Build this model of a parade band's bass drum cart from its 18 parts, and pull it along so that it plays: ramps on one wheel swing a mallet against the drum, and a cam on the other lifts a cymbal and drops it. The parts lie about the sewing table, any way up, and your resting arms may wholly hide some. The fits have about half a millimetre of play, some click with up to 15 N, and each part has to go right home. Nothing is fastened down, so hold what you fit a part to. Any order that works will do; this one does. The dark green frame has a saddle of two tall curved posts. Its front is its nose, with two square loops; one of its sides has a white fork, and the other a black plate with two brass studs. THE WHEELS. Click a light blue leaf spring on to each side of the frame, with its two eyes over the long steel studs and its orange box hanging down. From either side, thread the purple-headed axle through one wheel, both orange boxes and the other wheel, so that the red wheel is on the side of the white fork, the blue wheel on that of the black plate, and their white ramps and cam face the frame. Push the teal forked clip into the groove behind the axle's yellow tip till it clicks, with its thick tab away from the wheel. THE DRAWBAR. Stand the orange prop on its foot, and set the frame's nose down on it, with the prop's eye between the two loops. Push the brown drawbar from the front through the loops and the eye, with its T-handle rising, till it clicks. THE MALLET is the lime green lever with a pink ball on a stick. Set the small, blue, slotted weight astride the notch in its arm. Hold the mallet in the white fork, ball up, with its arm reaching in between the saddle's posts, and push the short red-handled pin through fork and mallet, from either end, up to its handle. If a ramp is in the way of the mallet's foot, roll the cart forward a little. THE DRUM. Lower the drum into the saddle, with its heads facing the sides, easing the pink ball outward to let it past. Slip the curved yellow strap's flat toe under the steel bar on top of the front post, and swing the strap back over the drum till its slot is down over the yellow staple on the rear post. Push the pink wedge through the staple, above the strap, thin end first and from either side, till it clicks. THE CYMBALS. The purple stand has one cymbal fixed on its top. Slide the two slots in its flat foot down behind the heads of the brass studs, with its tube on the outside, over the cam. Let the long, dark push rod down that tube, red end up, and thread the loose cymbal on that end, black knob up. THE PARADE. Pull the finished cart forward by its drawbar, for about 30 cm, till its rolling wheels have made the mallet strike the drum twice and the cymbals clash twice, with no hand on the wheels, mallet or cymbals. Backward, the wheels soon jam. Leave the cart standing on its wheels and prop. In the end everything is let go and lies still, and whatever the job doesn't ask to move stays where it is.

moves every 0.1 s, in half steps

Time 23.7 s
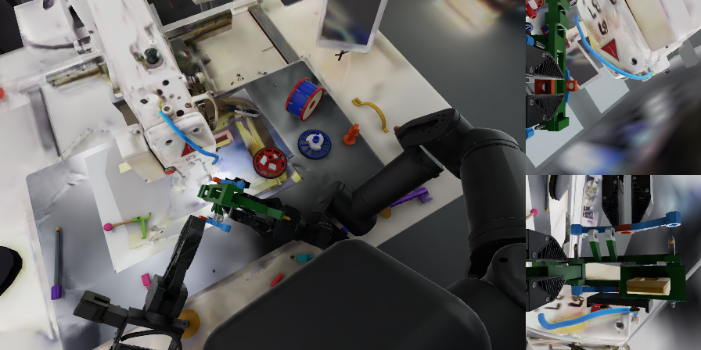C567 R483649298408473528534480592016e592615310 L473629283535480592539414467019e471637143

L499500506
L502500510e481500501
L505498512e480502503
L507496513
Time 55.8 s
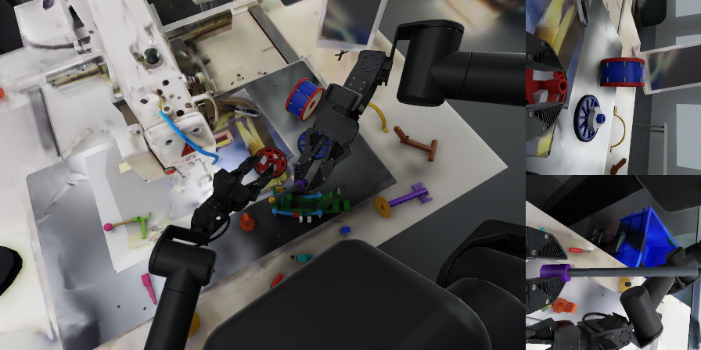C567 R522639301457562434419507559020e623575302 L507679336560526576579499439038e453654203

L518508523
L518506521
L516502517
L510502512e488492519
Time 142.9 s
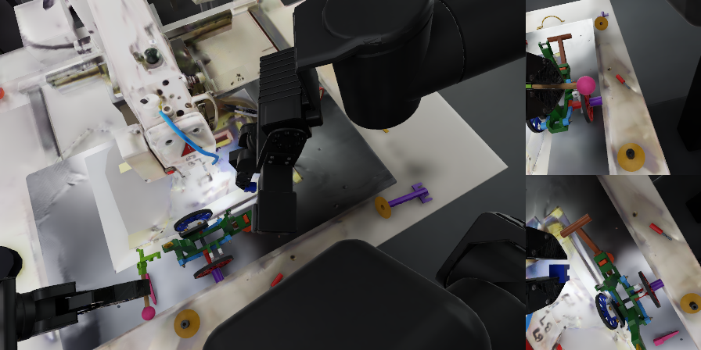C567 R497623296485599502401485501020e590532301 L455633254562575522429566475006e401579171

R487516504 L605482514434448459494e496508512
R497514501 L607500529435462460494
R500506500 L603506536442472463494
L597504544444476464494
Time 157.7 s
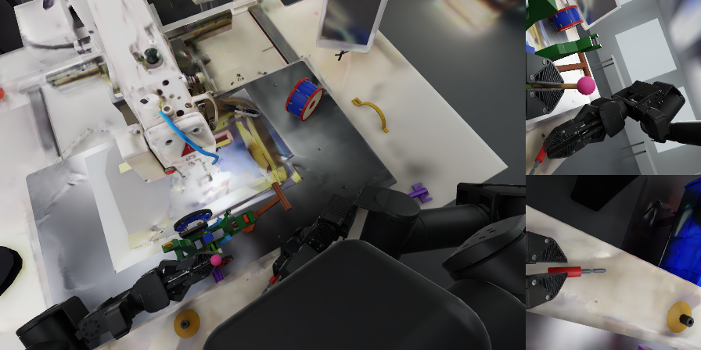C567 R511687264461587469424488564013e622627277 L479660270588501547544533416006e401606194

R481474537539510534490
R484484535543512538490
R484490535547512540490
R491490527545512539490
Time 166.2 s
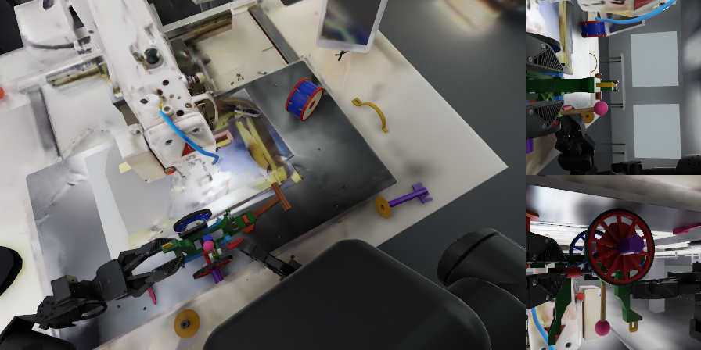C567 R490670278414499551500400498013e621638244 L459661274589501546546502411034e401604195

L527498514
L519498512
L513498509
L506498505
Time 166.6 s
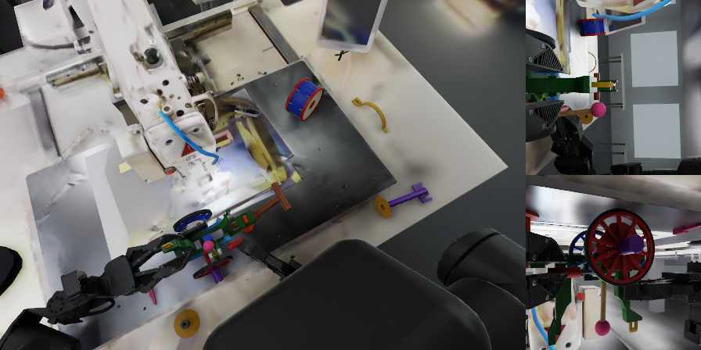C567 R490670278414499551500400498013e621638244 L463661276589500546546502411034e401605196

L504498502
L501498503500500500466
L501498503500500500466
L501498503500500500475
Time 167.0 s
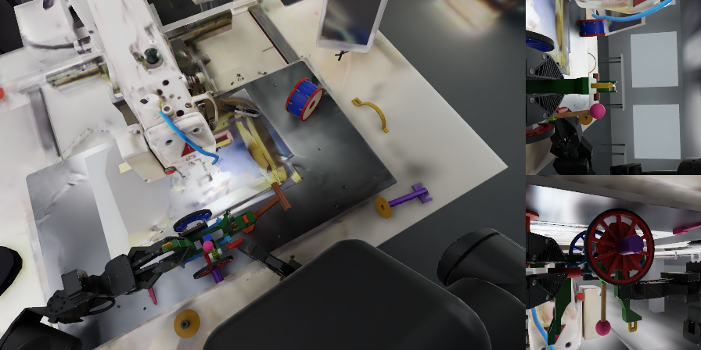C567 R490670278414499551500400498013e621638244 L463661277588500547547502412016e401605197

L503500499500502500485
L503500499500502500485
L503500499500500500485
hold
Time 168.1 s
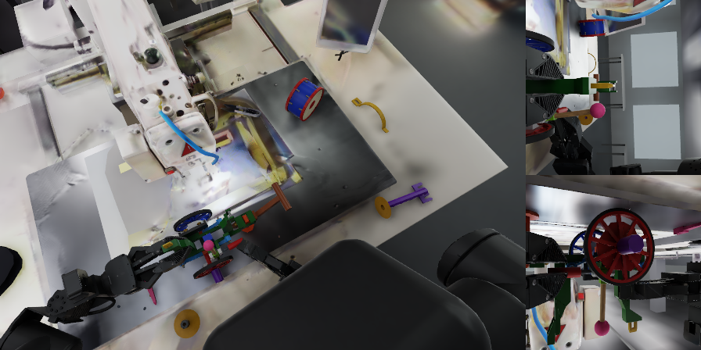C567 R489670278415499552500400498013e620638244 L463661277588500547547502412016e401604196

R493500496
R489500494
R489500494
R489500494
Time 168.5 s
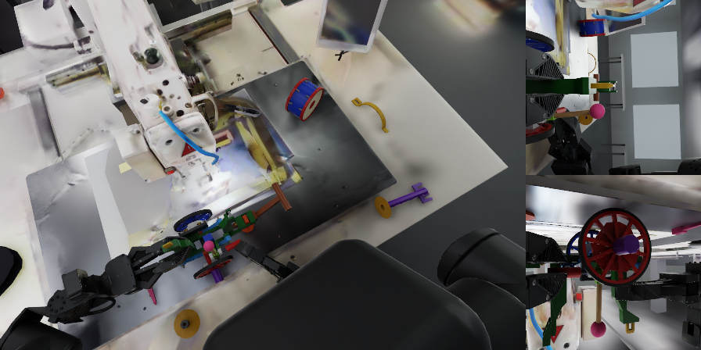C567 R488670277415499552500400498013e619639243 L463661277588501547547502412016e401604196

R488500494
R487500491
R485500490
R489500492
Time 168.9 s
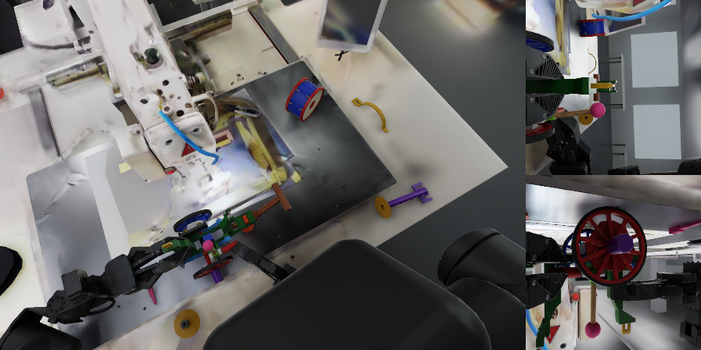C567 R486670277415499552500400498013e618640242 L463661277588501547547502412016e401604196

R491500495
R496502498
R497500496
R497500496
R497500496
R497500496
R497500496
R497500496
R497500496
R497500496
R497500496
R497500496
R497500496
R497500496500500500514 L500500500500502500514
R497500496500500500506 L500500500500502500514
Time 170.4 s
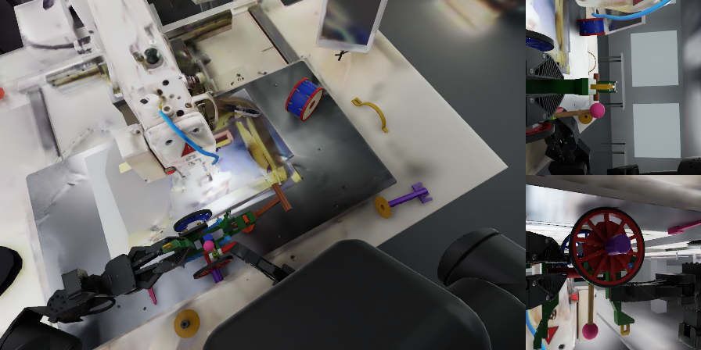C567 R486670276415499552500400498016e617641242 L463661276589500546546502411020e401604197

L499500502500500500512
L494500503500498500506
L494500503
L495500502
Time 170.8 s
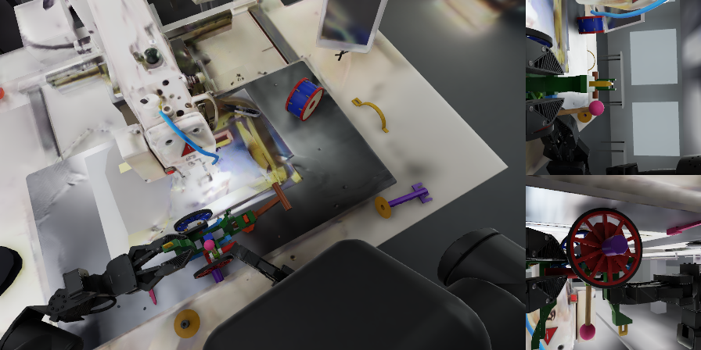C567 R485670276415499552500400498019e617641241 L464660276589500545545502411029e401605197

L495502502
L497500501
R510500494 L488500496
R519500490 L480500490
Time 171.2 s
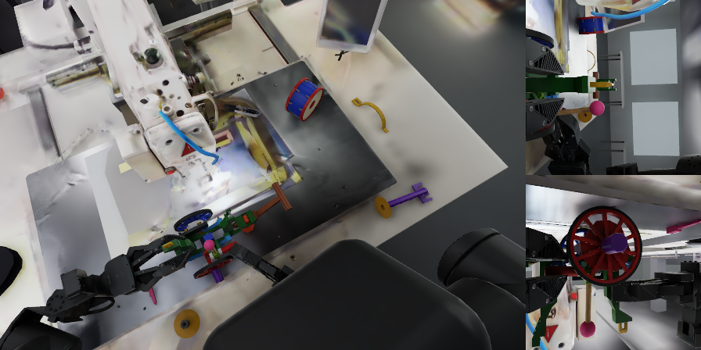C567 R486670275415498552501400498019e618640241 L462660276589500545545502411029e401604196

R541498483 L456500481497496501500
R556492479 L440498473497494501500
R568474495 L416492467491486500500
R575456516 L403486465485480499500
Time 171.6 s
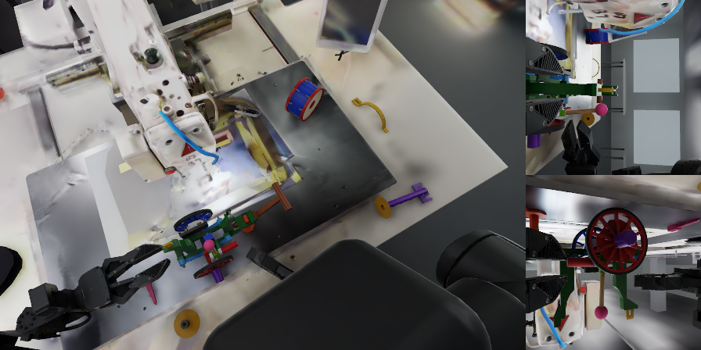C567 R497666274415498552501400498019e627631245 L448659270586502551551497414029e400601188

R588448543497498494540 L396482466483476498500
R595450556494496490540 L398478470483474498500e509464408
R604460561488490476540 L423482476486480497500e512474425
R609476559482484461540 L446484483492484498500
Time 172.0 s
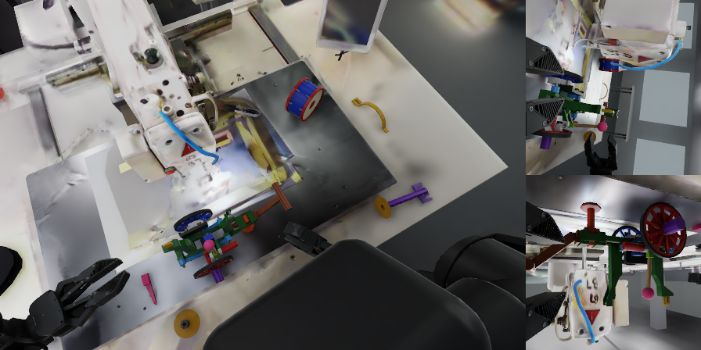C567 R518658286414513549488401506063e637604267 L430656264577507563564487424029e401595173

R612480554481480450535 L478492495496494498500
R611484551481478441524e345188715 L492496498
R612484558482482430511e309166617 L499496502
R621478579489488422500e296162507 L501498503
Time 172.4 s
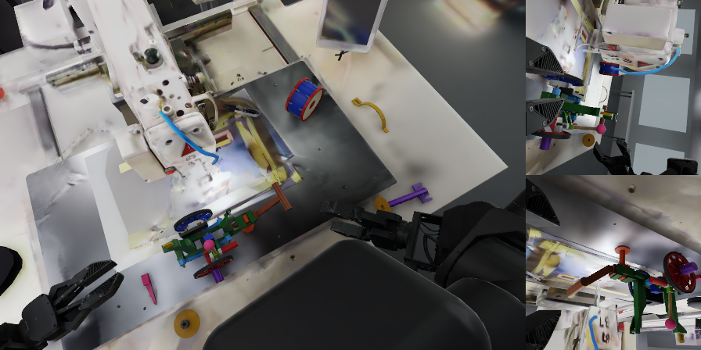C567 R538658294421551534453414518092e618556298 L429656263576508565565486425029e402594171

R599470605495498419500e319208415
R568468621499504420500e356282369
R503464625500508435500
R467474629499514441500
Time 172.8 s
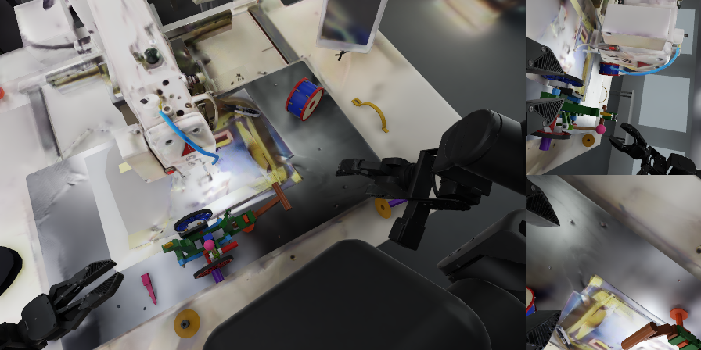C567 R551656316464587532417454531092e591518283 L428656263576508565565486425029e402594171

R440474629495518448500
R434478628494522452500
R435486626487528460500
R438492623484532465500e423550584
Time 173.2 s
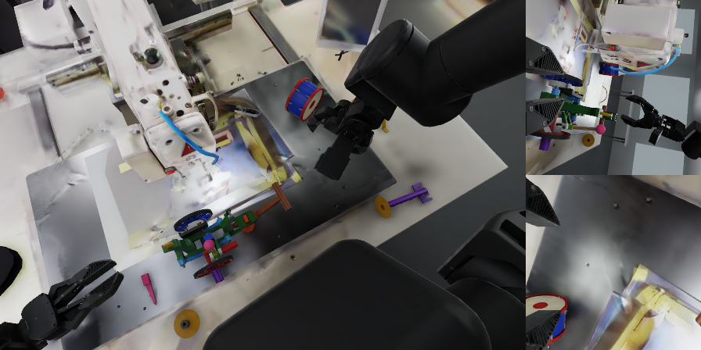C567 R542652341503596528415488551092e577519289 L429656264576508565565486425029e402594171

R444496624486528475500e444564586
R440500624489522486500
R449504620495512493500
R453506617
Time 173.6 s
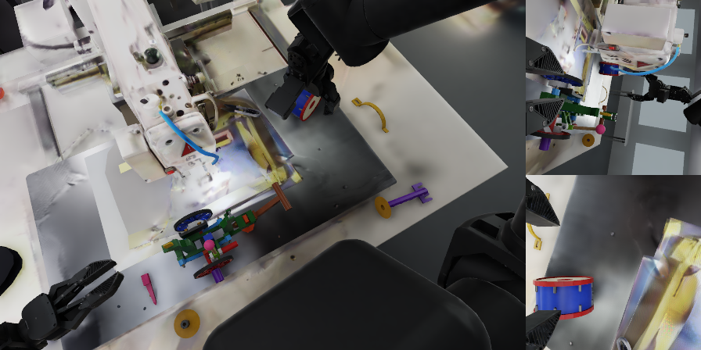C567 R533651363516597521422500562092e567530302 L429656264576508564565486425029e402594171

R470520593e484570553
R480530569e492566545
R492536532
R498530512
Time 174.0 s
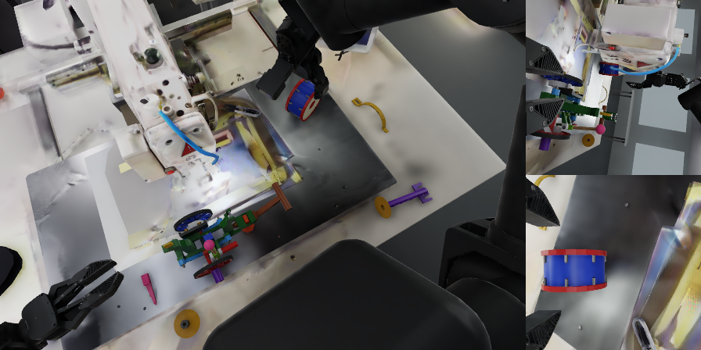C567 R529655378516596521422500562092e565542311 L429656264576508565565486425029e402594171

R499518502
R498506499
hold
hold
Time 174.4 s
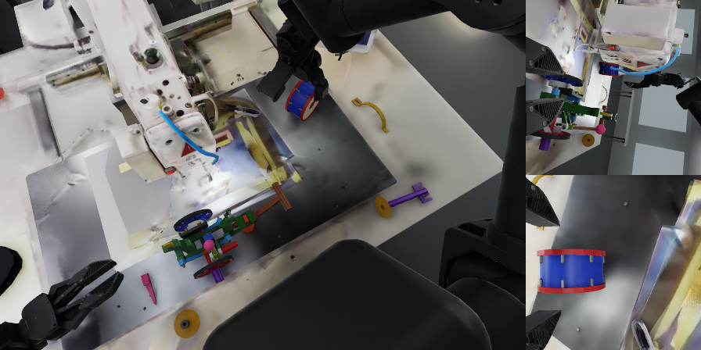C567 R529657379516596520422500562092e564543311 L429656264576508565565486425029e402594171

R499506502498502499488
R501514503498502499488
R504528502498500499490
R504536505
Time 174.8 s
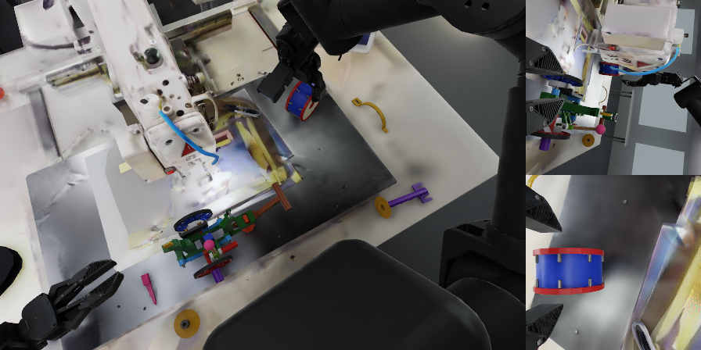C567 R530661379517597520422501563081e564545313 L429656264576508565565486425029e402594171

R506538505
R507536504
R505532503
R505528503
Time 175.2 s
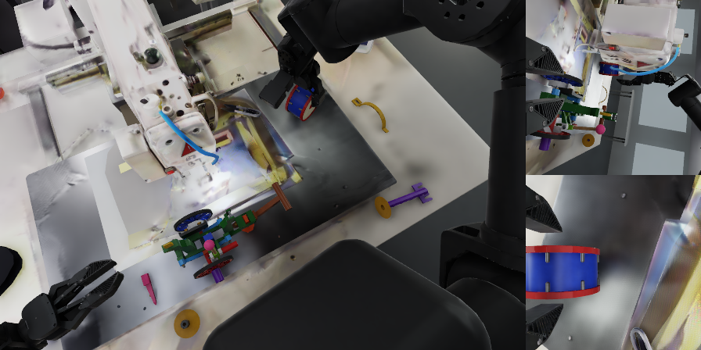C567 R530667380517597520422501563081e563549315 L429656264576508565565486425029e402594171

R505522503
R504516502
R502508501
hold
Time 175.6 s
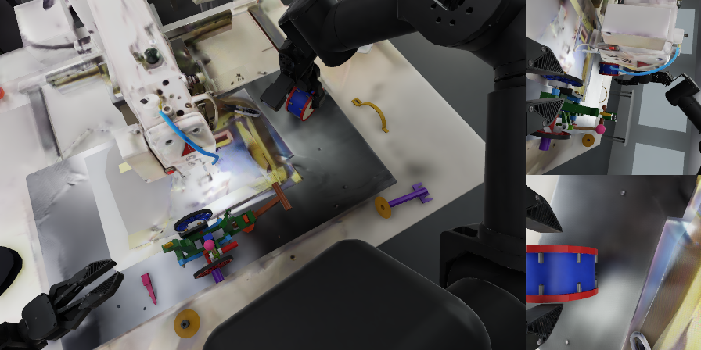C567 R531669381517597520422501563081e562551315 L429656264576508565565486425029e402594171

R500502500500502500460
R500502500500502500460
R500500500500500500460
R500500500500500500460
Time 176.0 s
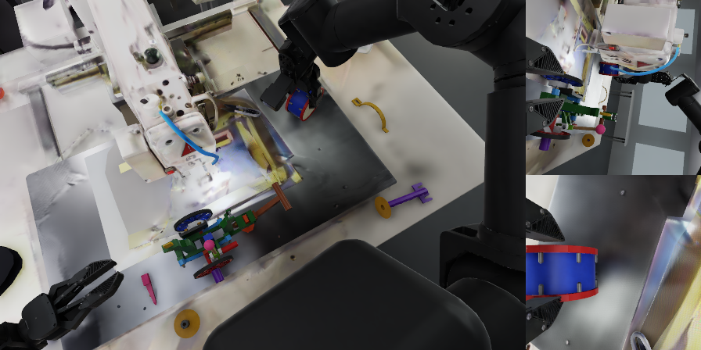C567 R531670381517597519422501563062e562551315 L429656264576508565565486425029e402594171

R500500500500500500460
R500500500500500500460
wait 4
R500488500
R500476500
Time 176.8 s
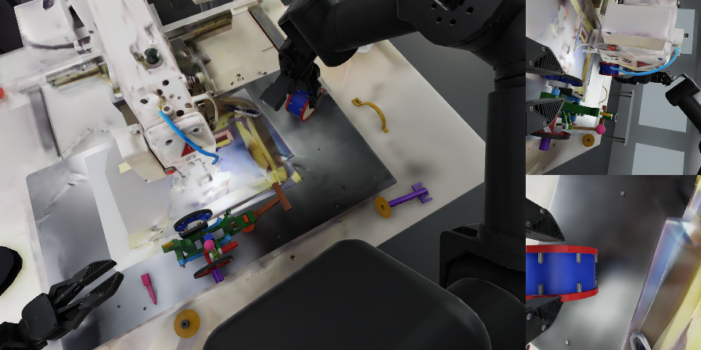C567 R531669381517597519422501563062e563550315 L429656264576508565565486425029e402594171

R493448492499500502490
R488426485497500505490
R474404464492500511490
R462394447487502516490
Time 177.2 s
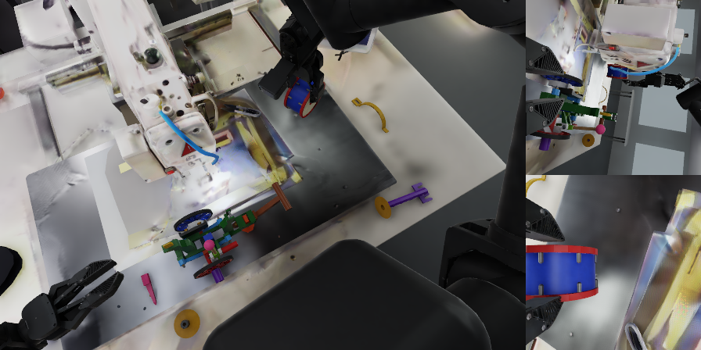C567 R528655374513598514423501564062e568542311 L429656264576508565565486425029e402594171

R447398429484500521490
R441404418483500525490e563458470
R440414408482502527490e566468473
R435418403481502528490
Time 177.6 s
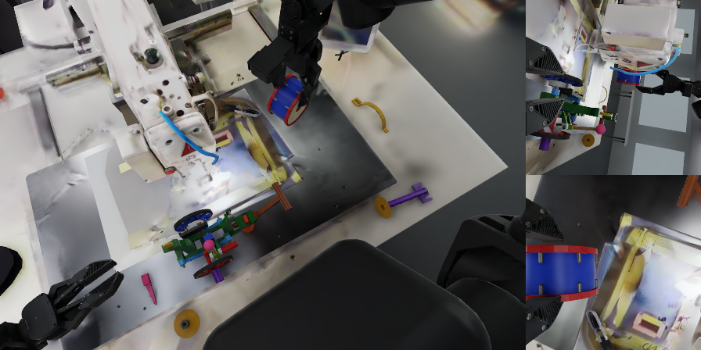C567 R519639359499600502424498565062e578535306 L429656264576508565565486425029e402594171

R434424398479502527490
R435426399479504527490
R436430397479504527490
R437432395478504529490
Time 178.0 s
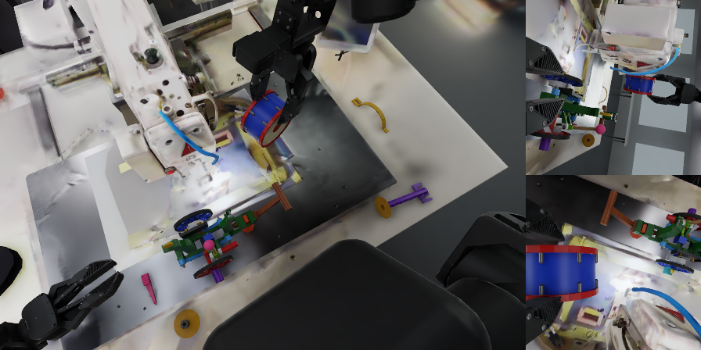C567 R504624335476596484427494568062e587530301 L429656264576508565565486425029e402594171

R437436395478506529490
R438438393478508529490
R436442390477510531490e547512493
R436446388474512532490e547518497
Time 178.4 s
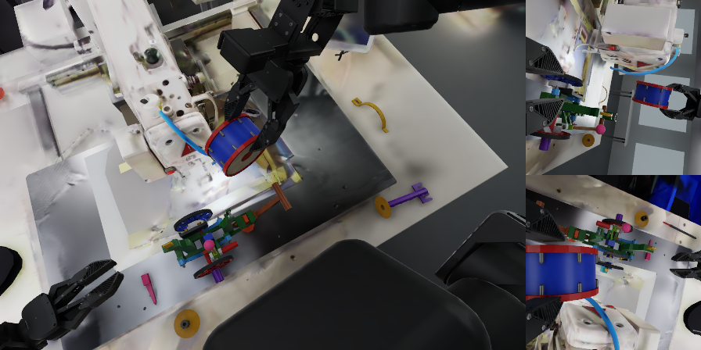C567 R490613313455584471435491575062e596531298 L429656264576508565565486425029e402594171

R437458384472516533490
R439472383469518534490
R450508393471518530490
R458538404472518528490
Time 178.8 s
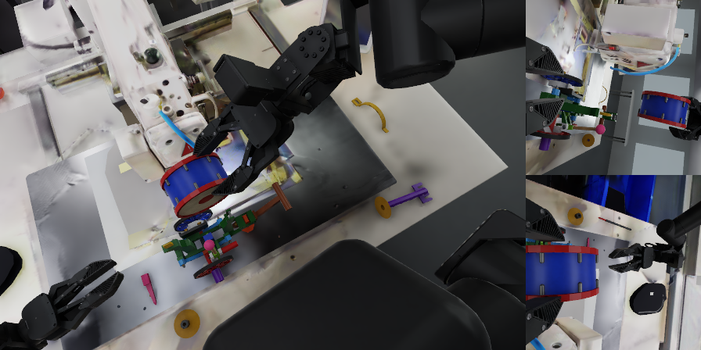C567 R478610292432564465449493586062e601537300 L429656264576508565565486425029e402594171

R476566429477512518490
R488578453482508509490
R495560479492504503490
R502540488
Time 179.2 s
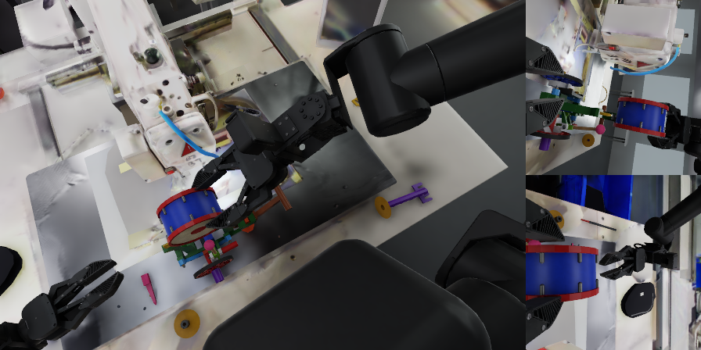C567 R475622285426556463454497588062e600545307 L429655264576508565565486425029e402594171

R500514496e500516509
R499504497e503512506
R498496499
hold
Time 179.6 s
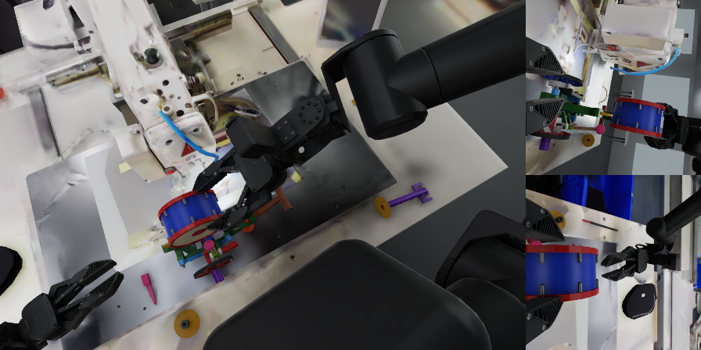C567 R475623284426556463453498588062e600547308 L429656264576508565565486425029e402594171

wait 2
R499500497
R499502497500498500490
R501504498
R501506498
R500510500
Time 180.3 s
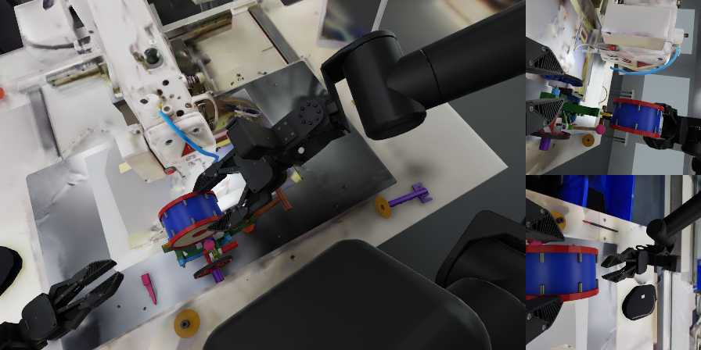C567 R475624284426556462452497588062e600547308 L429655264576508565565486425029e402594171

R500514500
R500516500
R499516502
R499516502
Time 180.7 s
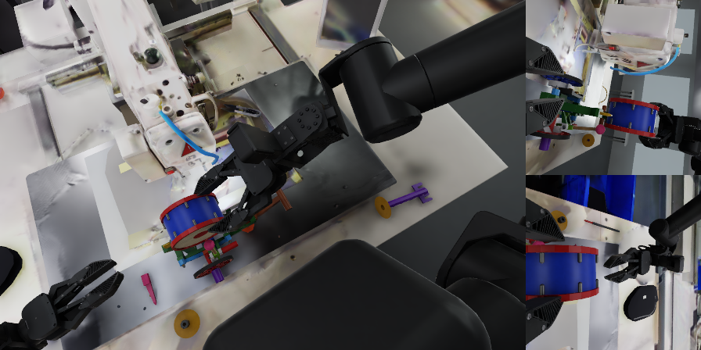C567 R475627284426556462452497588062e599548309 L429656264576508565565486425029e402594171

R499516502
R498520499
R498524499
R504532493
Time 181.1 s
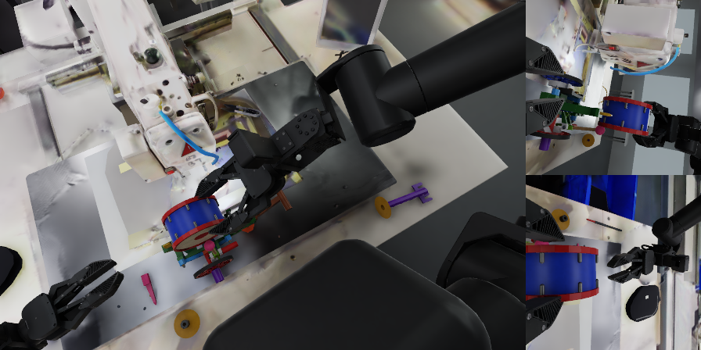C567 R475631284426556462453497588062e597550311 L429655264576508565565486425029e402594171

R506536488
R506526489
R504522493
R501524498
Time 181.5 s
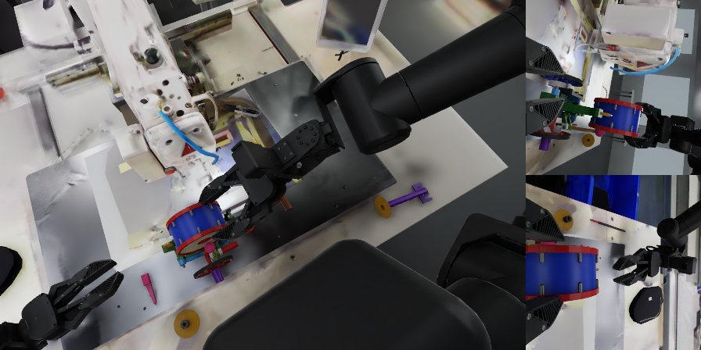C567 R476635283426556462453497588062e596552312 L429655264576508565565486425029e402594171

R501526498
R501516498
R500512500
R499514502
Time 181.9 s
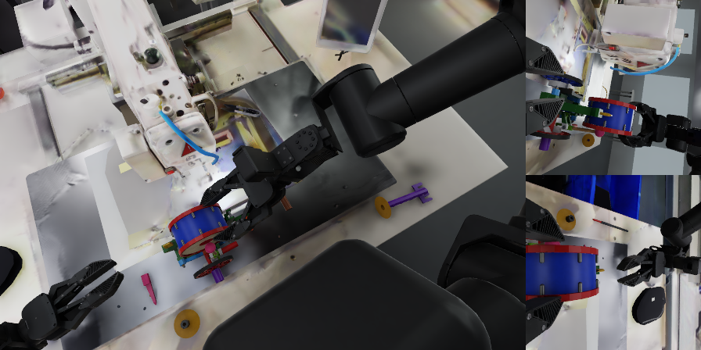C567 R476639283426556462453497588062e595554313 L429655264576508565565486425029e402594171

R500518500
R501512498
R500512500
R498512499
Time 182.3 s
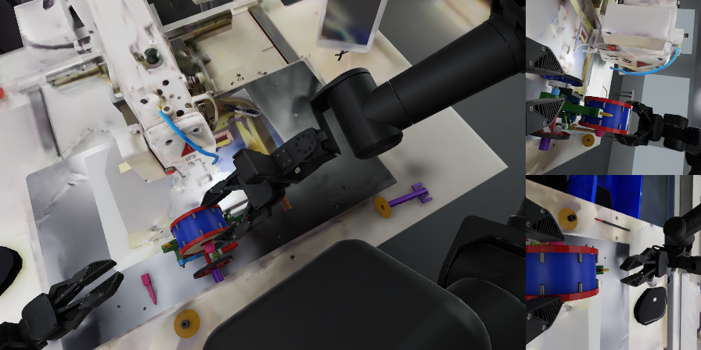C567 R476641283426556462453497588062e594555314 L429655264576508565565486425029e402594171

R500510500
R501504498
hold
hold
hold
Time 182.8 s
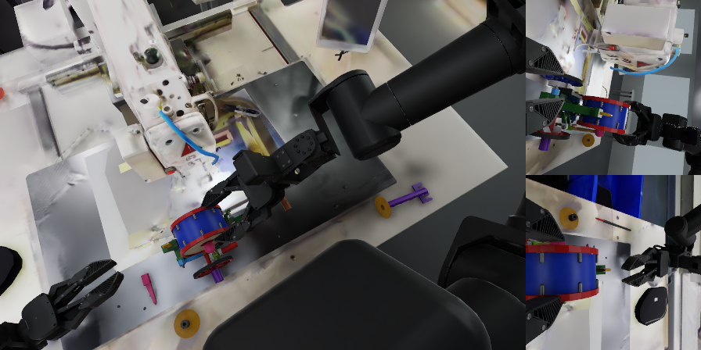C567 R476642283426556462453497588062e593556314 L429655264576508565565486425029e402594171

R500502500500500500514
R500502500500500500510
R500502500500500500508
hold
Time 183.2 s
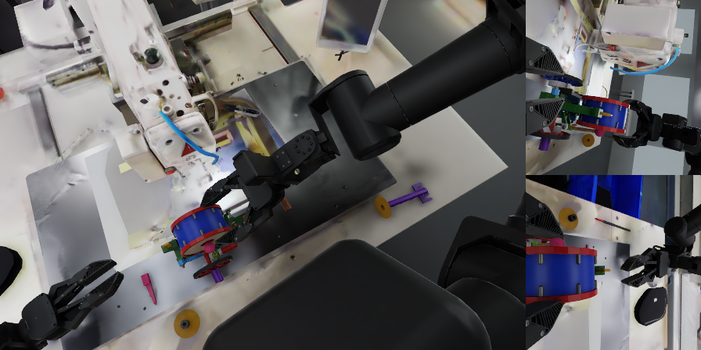C567 R475642283426556462453497588071e593556314 L429655264576508565565486425029e402594171

hold
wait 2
R509494505
R518486509
R537476524503496499500
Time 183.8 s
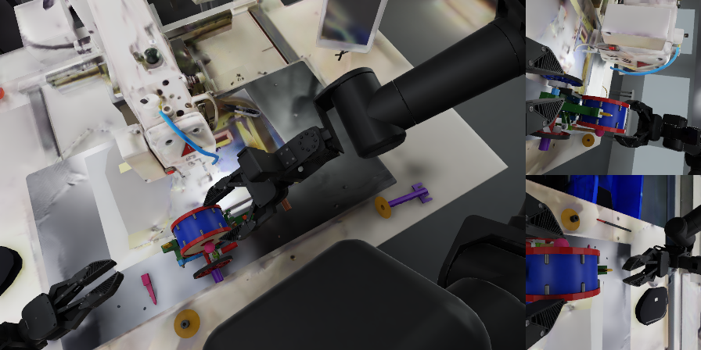C567 R478641284427556461452498588071e597555313 L429655264576508565565486425029e402594171

R554472535505494498500
R570486561517488498500
R583500575525478495500
R591518594532472494471
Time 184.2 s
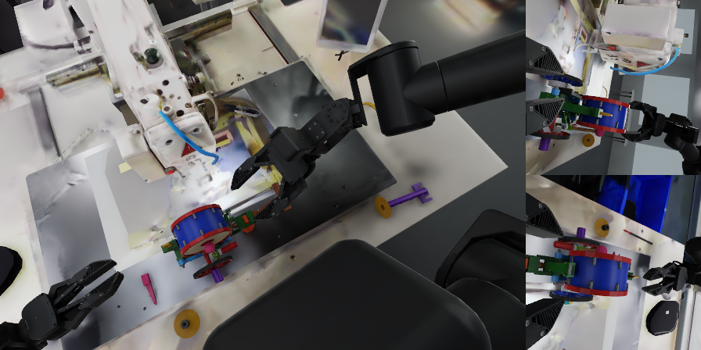C567 R494640295435564459439488578068e610556307 L429655264576508565565486425029e402594171

R594526601537470494471e553530476
R596532602538470493478e543534482
R594530601536468492493
R596530602536466492500
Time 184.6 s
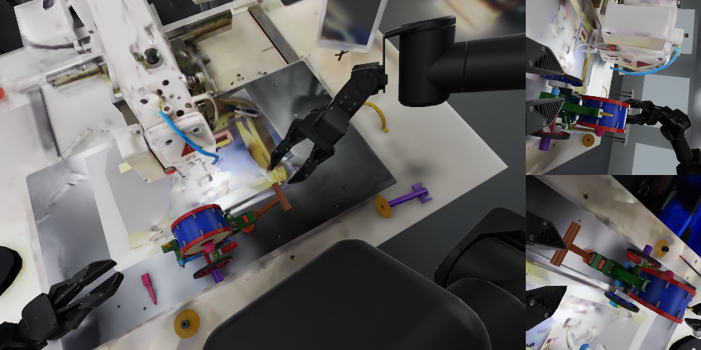C567 R514647315450579464420474555043e617561303 L429655264576508565565486425029e402594171

R599532601536466492500
R600536599536468492500
R600538599537468490500
R598536598537466490500
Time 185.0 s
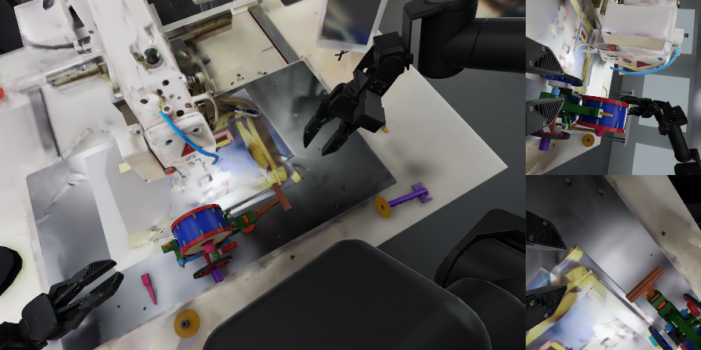C567 R535655334463590476408469524043e617564304 L429655264576508565565486425029e402594171

R598534598536466492500
R598534598536466492500
R599534596537466490500
R595532595537466490500
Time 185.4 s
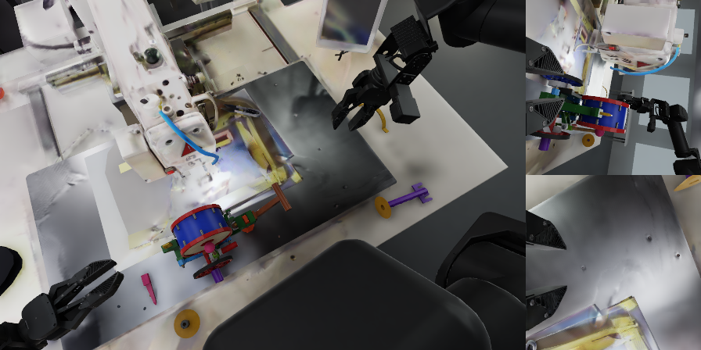C567 R554661352473596491404473494043e615565307 L429655264576508565565486425029e402594171

R592532595536466492500
R592532595538466493500
R594532592536466492500
R589532589535466493500
